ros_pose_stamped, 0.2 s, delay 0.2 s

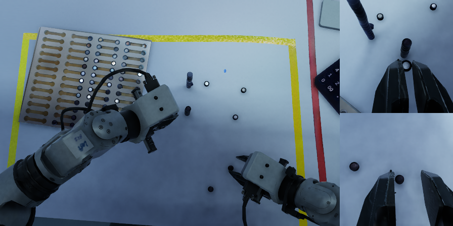R 181 -111 33, 33 66 -67, 89 -45 0, 24. L 274 15 62, 33 -64 -69, -88 -47 1, 9. Camera 155 -1 689, 19 3 -98, 3 -100 -3
right_pose: {position: {x: 0.1808, y: -0.1109, z: 0.0331}, orientation: {x: -0.778, y: -0.481, z: -0.344, w: 0.212}}
right_gripper: {position: 0.0245}
left_pose: {position: {x: 0.2740, y: 0.0150, z: 0.0620}, orientation: {x: 0.789, y: -0.474, z: 0.334, w: 0.205}}
left_gripper: {position: 0.0087}

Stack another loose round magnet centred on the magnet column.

right_pose: {position: {x: 0.1691, y: -0.1197, z: 0.0269}, orientation: {x: -0.782, y: -0.482, z: -0.333, w: 0.212}}
right_gripper: {position: 0.0253}
left_pose: {position: {x: 0.2734, y: 0.0123, z: 0.0642}, orientation: {x: 0.789, y: -0.470, z: 0.336, w: 0.209}}
left_gripper: {position: 0.0000}
